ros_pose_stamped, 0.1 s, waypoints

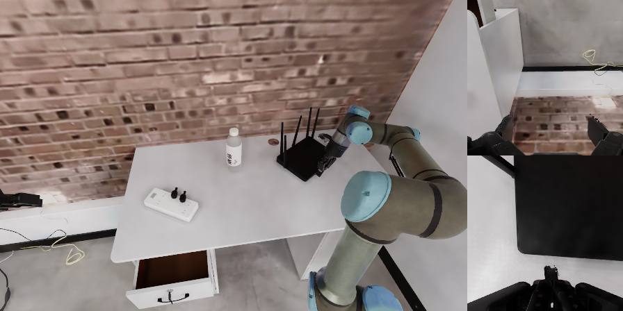R 520 -513 40, -12 33 -94, 47 -81 -34, 1. L 376 529 241, 48 -2 -88, 2 100 -1, 88. Camera -117 -16 817, 72 -12 -69, -16 -99 0
right_pose: {position: {x: 0.5196, y: -0.5132, z: 0.0398}, orientation: {x: -0.952, y: -0.251, z: 0.015, w: 0.176}}
right_gripper: {position: 0.0008}
left_pose: {position: {x: 0.3764, y: 0.5290, z: 0.2408}, orientation: {x: 0.010, y: 0.969, z: -0.006, w: 0.248}}
left_gripper: {position: 0.0876}

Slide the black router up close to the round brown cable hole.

right_pose: {position: {x: 0.5167, y: -0.5159, z: 0.0605}, orientation: {x: -0.951, y: -0.254, z: 0.016, w: 0.177}}
right_gripper: {position: 0.0000}
